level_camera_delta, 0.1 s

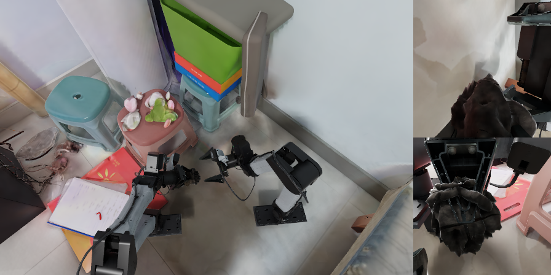R -23 880 300, -95 21 -23, -22 3 97, 97. L -74 879 269, 80 55 23, 51 -83 21, 27. Camera 1089, -2 89 46, 100 2 0

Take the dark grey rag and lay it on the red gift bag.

R528490499505496504501 L468470506513499503496
